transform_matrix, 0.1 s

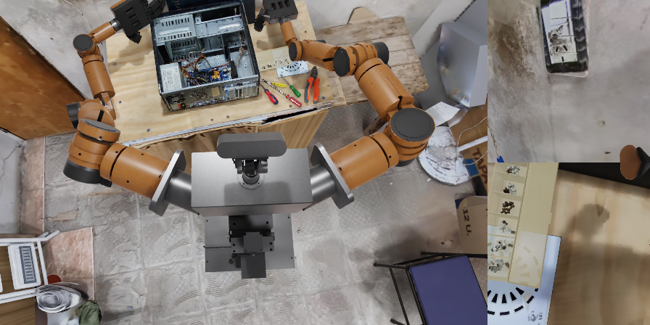R 760 -104 120, 8 27 -96, -91 40 3, 150, tips -94 -46 167, -184 -207 116, -160 -231 111, -37 -91 42, -18 -109 36. L 782 474 186, 76 47 -45, 65 -56 51, 151, tips -93 46 167, -181 206 118, -156 229 116, -36 90 44, -18 109 35. Camera -262 22 1280, 27 0 -96, -4 -100 -1
right matrix: -0.397 -0.914 0.085 0.760 -0.873 0.405 0.273 -0.104 -0.284 0.034 -0.958 0.120; gripper: 0.150; thumb: -0.094 -0.046 0.167; index: -0.184 -0.207 0.116; middle: -0.160 -0.231 0.111; ring: -0.037 -0.091 0.042; little: -0.018 -0.109 0.036
left matrix: 0.009 0.651 0.759 0.782 0.681 -0.560 0.472 0.474 0.732 0.513 -0.448 0.186; gripper: 0.151; thumb: -0.093 0.046 0.167; index: -0.181 0.206 0.118; middle: -0.156 0.229 0.116; ring: -0.036 0.090 0.044; little: -0.018 0.109 0.035

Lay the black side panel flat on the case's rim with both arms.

right matrix: -0.396 -0.914 0.084 0.760 -0.873 0.404 0.272 -0.104 -0.283 0.035 -0.959 0.120; middle: -0.160 -0.231 0.112; ring: -0.038 -0.091 0.042; little: -0.019 -0.109 0.036
left matrix: 0.010 0.650 0.760 0.783 0.681 -0.561 0.471 0.466 0.733 0.513 -0.448 0.186; index: -0.177 0.203 0.123; middle: -0.153 0.227 0.120; little: -0.019 0.110 0.035
